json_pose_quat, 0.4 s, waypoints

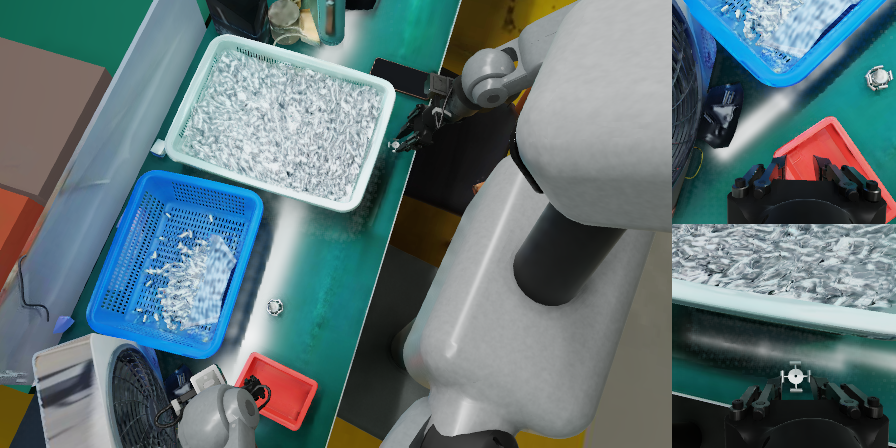R 258 -335 34, 39 19 -90, 38 -93 -3, 33. L 305 288 98, 17 -11 -98, -53 -85 0, 31. Camera 149 207 1109, 14 -27 -95, -89 -45 0
{"right": {"position": [0.258, -0.335, 0.034], "rotation": [0.057, -0.958, -0.184, -0.212], "gripper": 0.033}, "left": {"position": [0.305, 0.288, 0.098], "rotation": [0.028, 0.956, -0.275, 0.098], "gripper": 0.031}}

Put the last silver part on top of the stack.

{"right": {"position": [0.215, -0.173, 0.035], "rotation": [0.170, -0.945, -0.225, -0.163], "gripper": 0.021}, "left": {"gripper": 0.033}}
